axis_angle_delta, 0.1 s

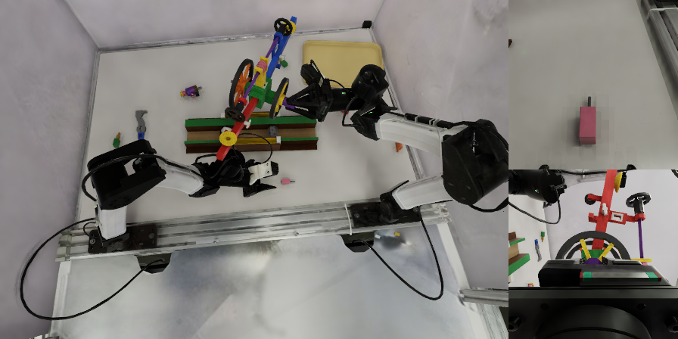R 252 -116 281, 0 100 2, 0 -2 100, 21. L 133 -64 39, 0 -87 -50, -100 1 -2, 44. Camera -145 5 885, 36 -2 -93, -9 -100 -2

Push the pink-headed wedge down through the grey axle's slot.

right position: 0.0 0.0 0.0; rotation: -0.32 0.95 0.02 0.1; gripper: 0.0
left position: 0.4 -1.9 -0.8; rotation: 0.08 0.34 -0.94 1.3; gripper: 4.4
